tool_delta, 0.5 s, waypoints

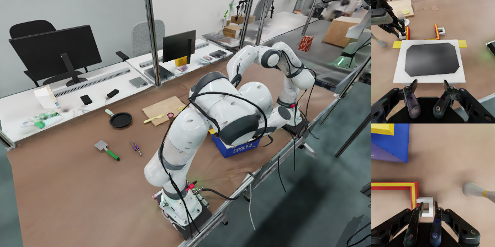R 72 942 913, 2 100 0, -88 2 -47, 32. L 377 828 716, -15 91 38, 93 1 36, 75. Camera 964, 0 70 72, 100 0 0

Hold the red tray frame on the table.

R496504505498499500501 L500499499500499500501
